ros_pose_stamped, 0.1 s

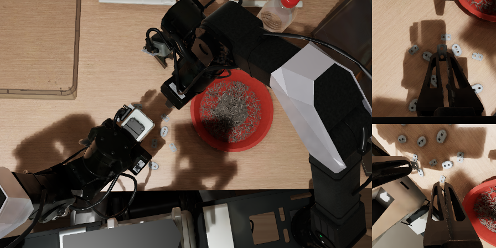R 268 -68 105, -29 42 -86, 50 -70 -52, 3. L 229 -9 86, 46 -55 -70, -76 -64 0, 8. Camera 149 -19 850, 10 -9 -99, -14 -99 8
right_pose: {position: {x: 0.2682, y: -0.0683, z: 0.1046}, orientation: {x: -0.918, y: -0.292, z: 0.078, w: 0.256}}
right_gripper: {position: 0.0028}
left_pose: {position: {x: 0.2288, y: -0.0094, z: 0.0864}, orientation: {x: 0.835, y: -0.388, z: 0.353, w: 0.166}}
left_gripper: {position: 0.0080}

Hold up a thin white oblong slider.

right_pose: {position: {x: 0.2645, y: -0.0605, z: 0.0998}, orientation: {x: -0.916, y: -0.287, z: 0.082, w: 0.266}}
right_gripper: {position: 0.0000}
left_pose: {position: {x: 0.2302, y: -0.0128, z: 0.0846}, orientation: {x: 0.828, y: -0.402, z: 0.350, w: 0.171}}
left_gripper: {position: 0.0032}
